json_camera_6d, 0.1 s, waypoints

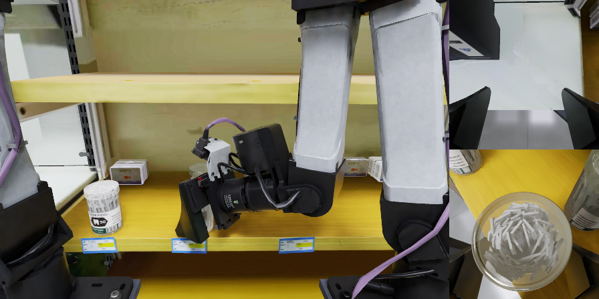R -55 133 499, -78 20 59, 55 -22 80, 86. L -499 -65 437, 1 29 96, 100 -1 -1, 87. Camera 298, -1 -95 -30
{"right": {"position": [-0.055, 0.133, 0.499], "rotation": [-0.289, -0.955, -0.062, 0.554, -0.220, 0.803], "gripper": 0.086}, "left": {"position": [-0.499, -0.065, 0.437], "rotation": [-0.007, -0.958, 0.287, 1.000, -0.009, -0.006], "gripper": 0.087}}

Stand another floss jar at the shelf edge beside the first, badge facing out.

{"right": {"position": [-0.032, 0.122, 0.513], "rotation": [-0.157, -0.988, 0.002, 0.920, -0.145, 0.365], "gripper": 0.087}, "left": {"position": [-0.499, -0.065, 0.437], "rotation": [-0.007, -0.958, 0.287, 1.000, -0.009, -0.006], "gripper": 0.087}}
